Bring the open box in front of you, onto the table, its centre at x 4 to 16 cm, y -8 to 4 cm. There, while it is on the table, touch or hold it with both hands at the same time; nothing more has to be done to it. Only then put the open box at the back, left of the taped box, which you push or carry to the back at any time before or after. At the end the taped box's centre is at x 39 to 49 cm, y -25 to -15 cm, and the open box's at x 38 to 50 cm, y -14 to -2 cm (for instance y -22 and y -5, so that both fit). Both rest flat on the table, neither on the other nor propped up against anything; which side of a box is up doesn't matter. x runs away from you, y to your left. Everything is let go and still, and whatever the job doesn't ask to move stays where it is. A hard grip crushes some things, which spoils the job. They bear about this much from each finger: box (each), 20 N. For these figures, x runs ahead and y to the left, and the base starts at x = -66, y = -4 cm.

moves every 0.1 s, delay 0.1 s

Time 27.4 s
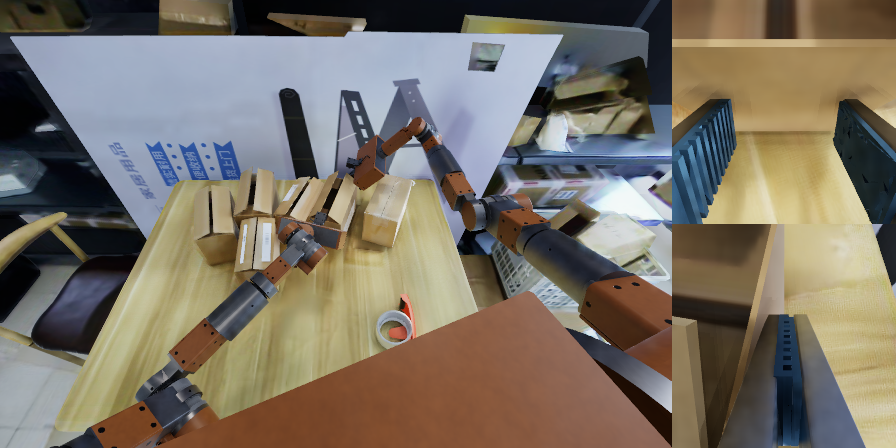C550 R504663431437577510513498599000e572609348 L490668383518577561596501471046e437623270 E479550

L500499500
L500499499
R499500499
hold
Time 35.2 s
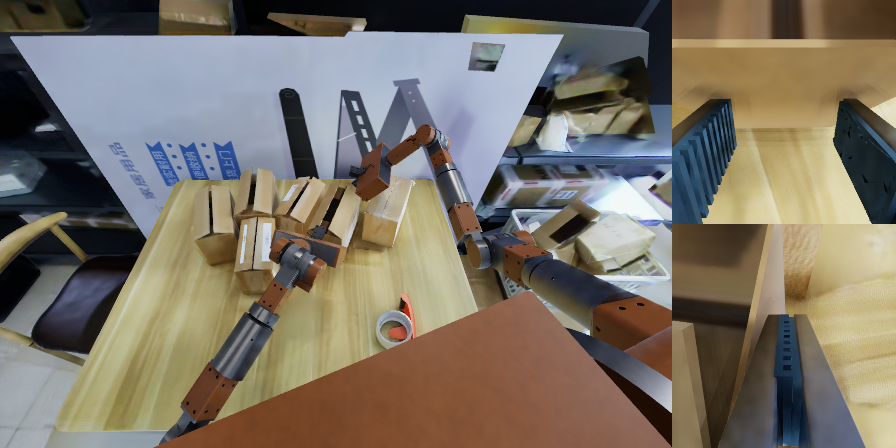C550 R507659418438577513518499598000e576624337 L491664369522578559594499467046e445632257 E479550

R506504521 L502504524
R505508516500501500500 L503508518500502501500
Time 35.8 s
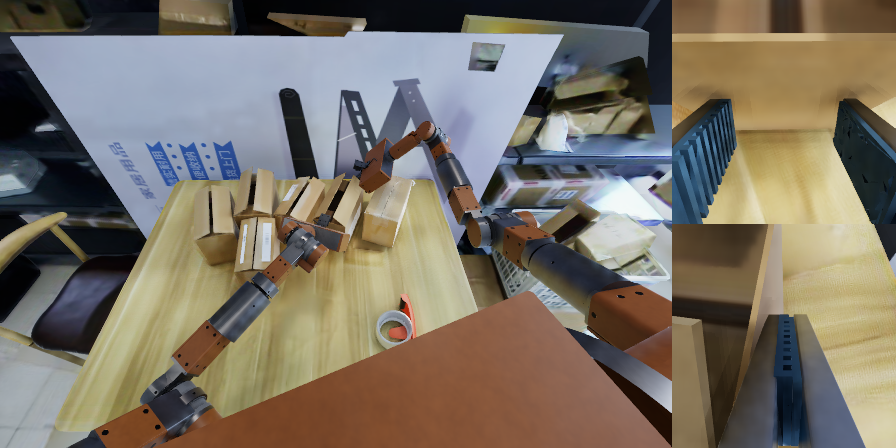C550 R510664429438577514521499598000e576617343 L493668381523578559594499465046e438624269 E479550

hold
hold
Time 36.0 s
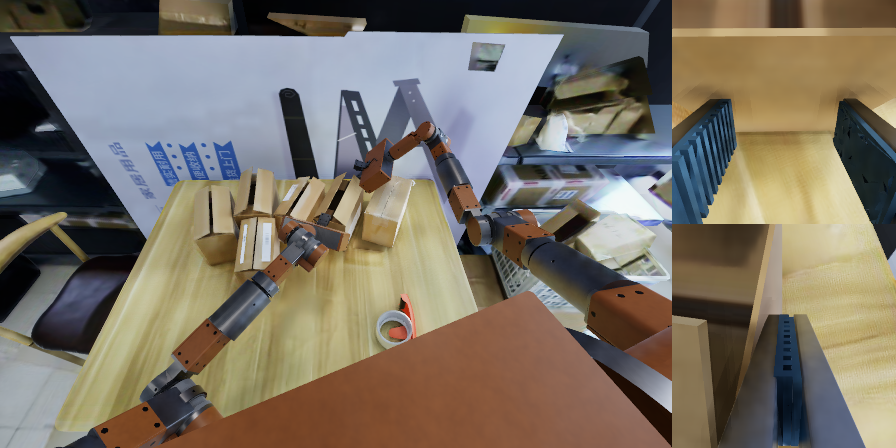C550 R510664430438577514521499598000e576616344 L493669382522577559594500465046e438623270 E479550

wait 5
R501499502 L498499496
R503497507 L497498491
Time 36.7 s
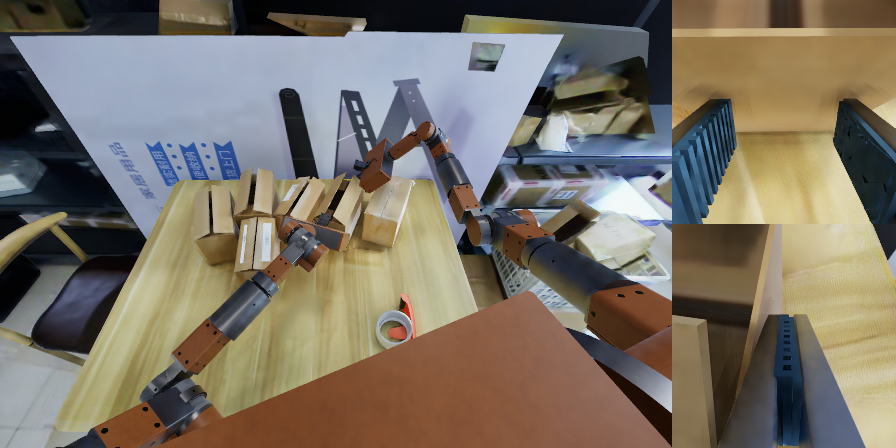C550 R510664430438577514520499598000e576616344 L493668382522577559594500465046e438623269 E479550

R505487507 L495492487
R506477505 L494485484
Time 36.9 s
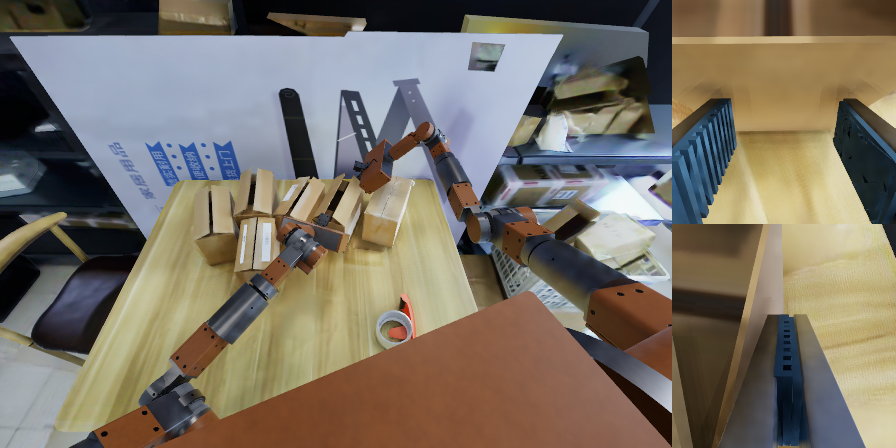C550 R510665430438577512519500598000e576615345 L492667380523577560593500464046e437625268 E479550

R507465502 L496470488e490502501
R507455499 L498458492e492494508
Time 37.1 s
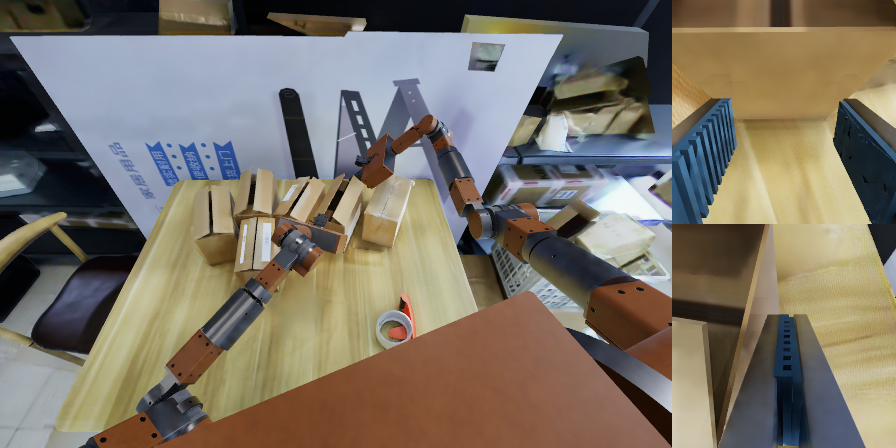C550 R512659430438578512519500598000e576613346 L491663376523577559593500464046e436626267 E479550

R512451496501500500540 L492450491501500500540
R515453494501501500540 L487448488501500500540
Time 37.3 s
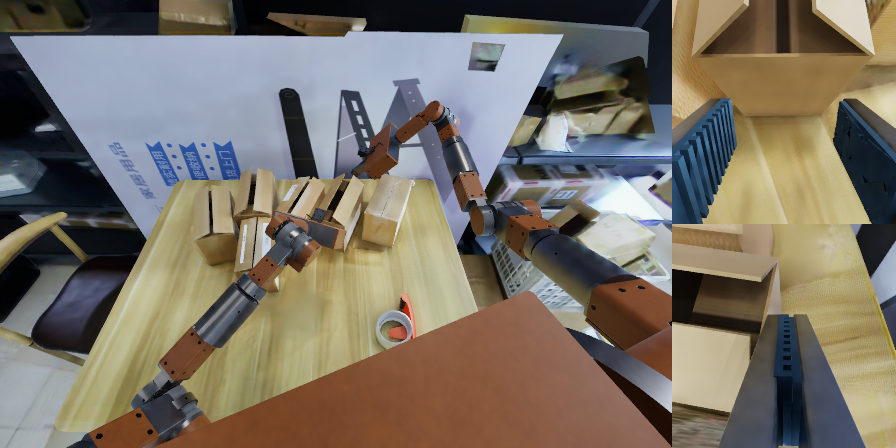C550 R514649429438578512519500598004e578612347 L490653374522577559594500465051e434626269 E479550

R525464487501501500540 L474457483501501500533
R535475481500500500540 L462470478501501500521
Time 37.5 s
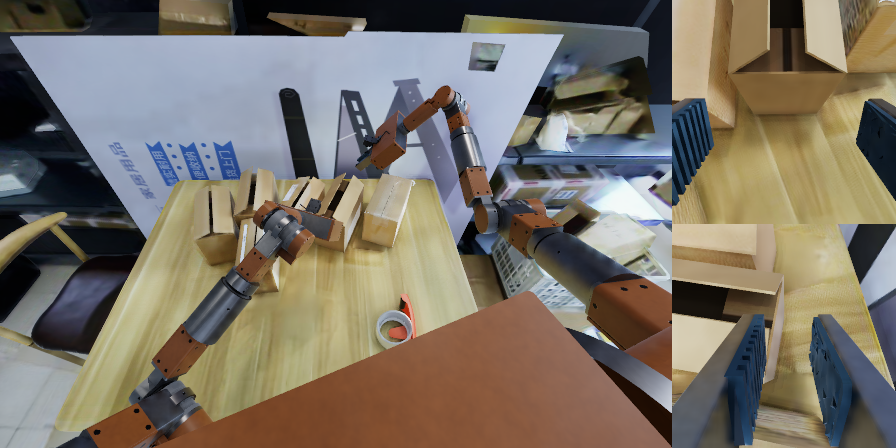C550 R517639427438577513519499598026e580612347 L487642371523577560593500464074e432625269 E479550

R542484476500500500540 L456477475500500500508
R547490472500500500540 L452484474
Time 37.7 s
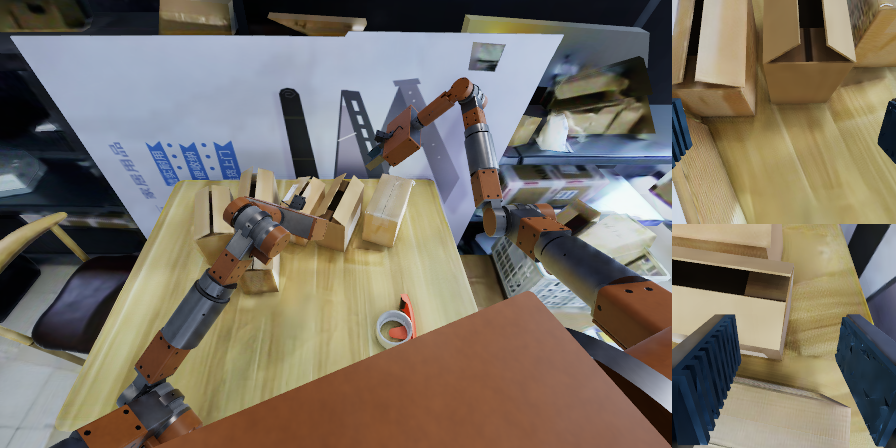C550 R525634422438577512519500598051e585614346 L478636366523577560593501464088e427627269 E479550

R540492477501500500531 L458487479
R533495482500501499519 L466489483
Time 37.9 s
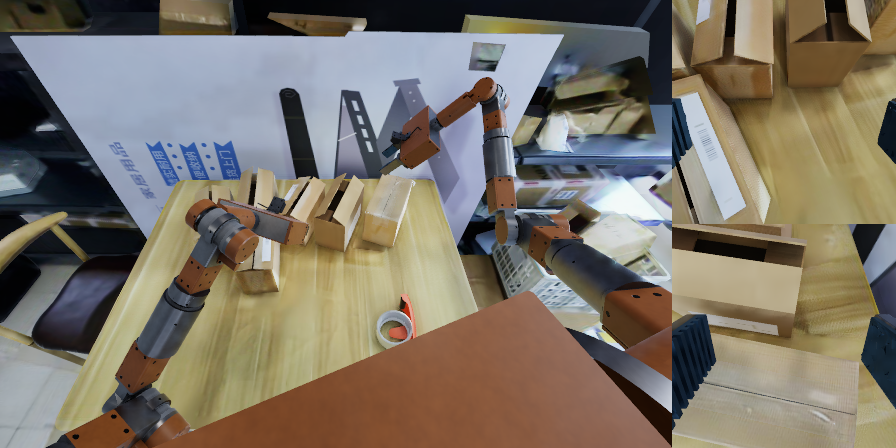C550 R535632417438577512519500598075e592617343 L468633360522577559593501464088e422629267 E479550

R522496488500501500507 L477493488
R512498493 L487495494
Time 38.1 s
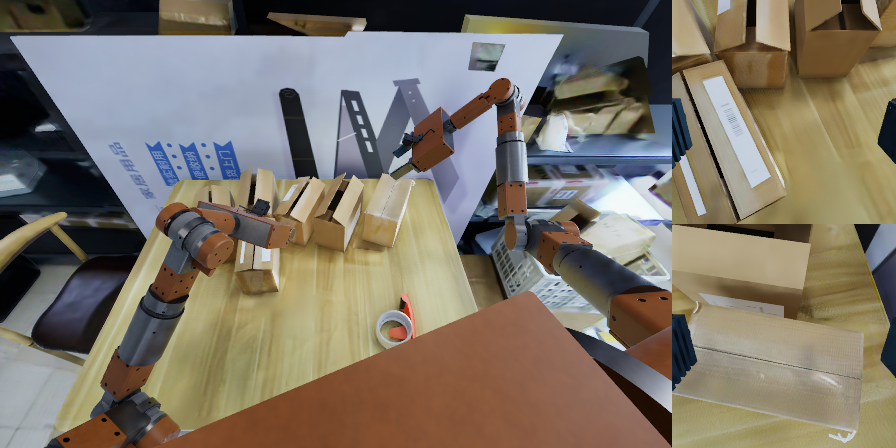C550 R541631413438577512519500598088e596618341 L461631357522577560593501464088e418630266 E479550

R507499496 L494498497
R502500499
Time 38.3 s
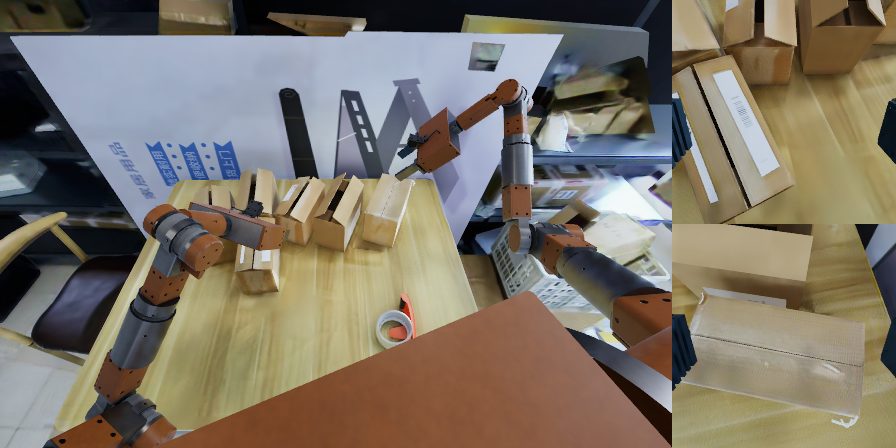C550 R543631412438577513519500598088e597619340 L460630356523577559593501464088e417631265 E479550

hold
hold
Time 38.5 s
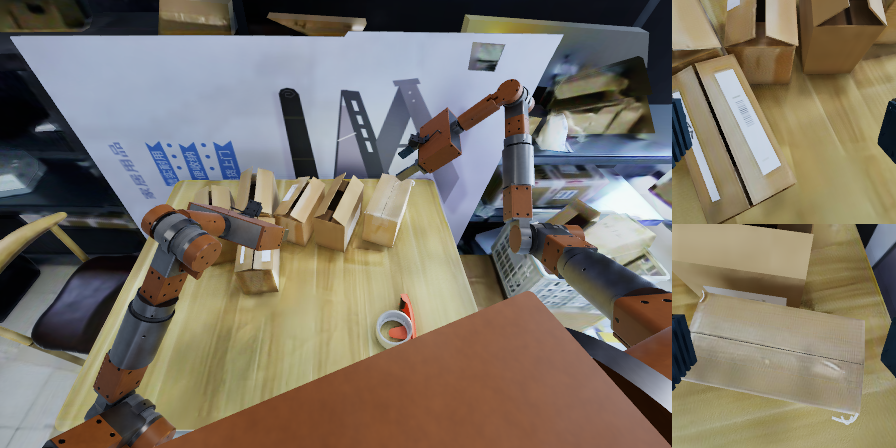C550 R543631412438577513519500598088e597619340 L459630356522577560593501464088e416631265 E479550

hold
hold
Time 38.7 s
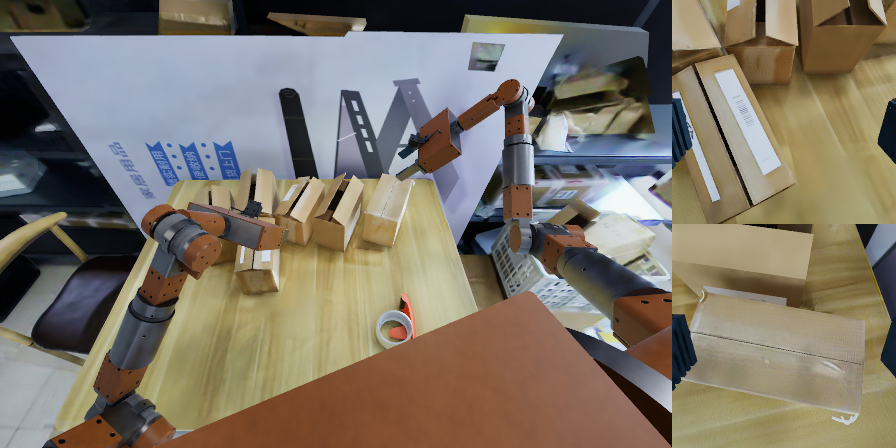C550 R543631412438577513519500598088e597619340 L459630356522577560593501464088e416631265 E479550

hold
hold
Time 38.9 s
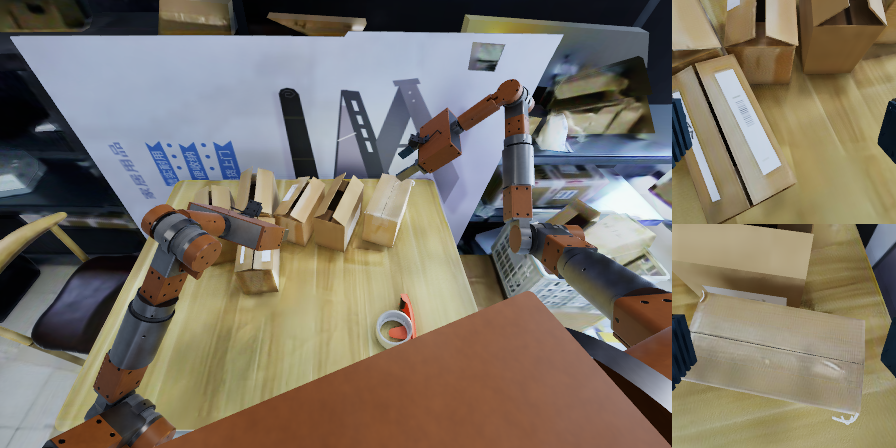C550 R543631412438577513519500598088e597619340 L459630356522577560593501464088e416631265 E479550

hold
hold
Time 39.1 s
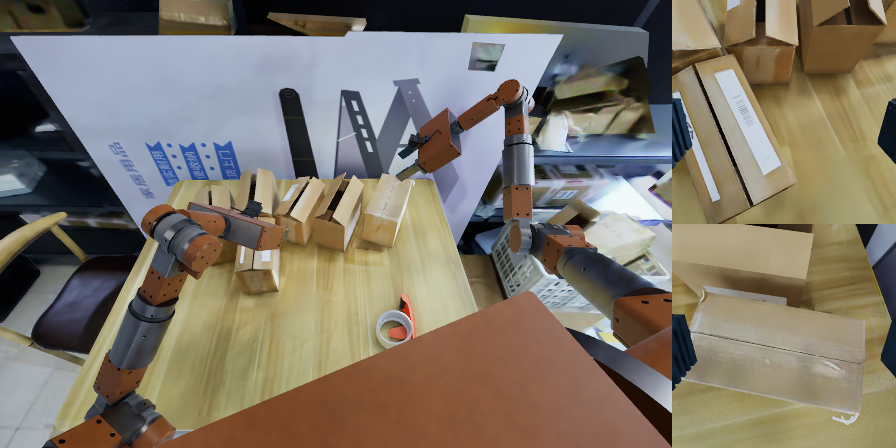C550 R543631412438577513519500598088e597619340 L459630356522577560593501464088e416631265 E479550

hold
hold
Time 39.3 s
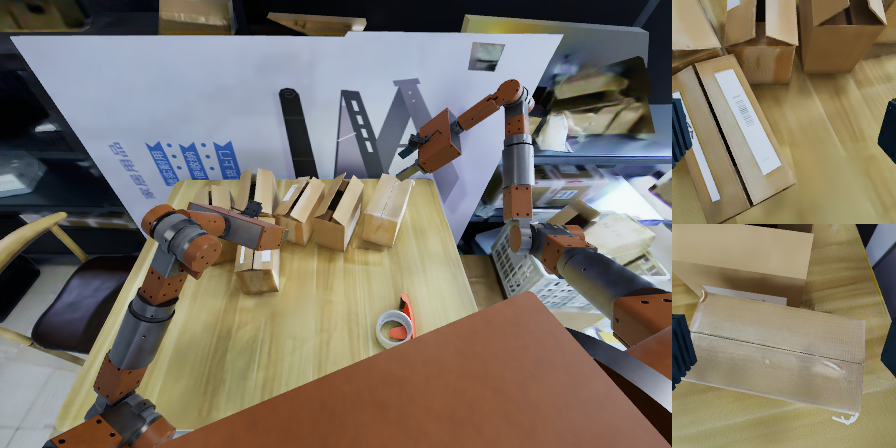C550 R543631412438577513519500598088e597619340 L459630356522577560593501464088e416631265 E479550

hold
hold
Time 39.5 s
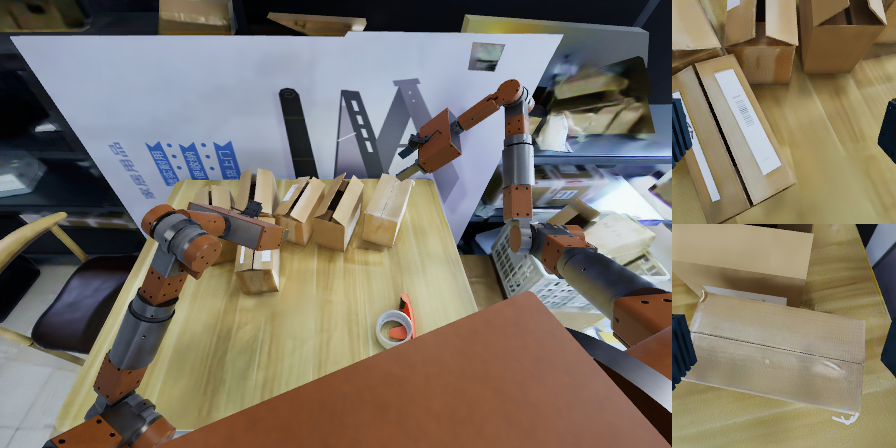C550 R543631412438577513519500598088e597619340 L459630356522577560593501464088e416631265 E479550

done
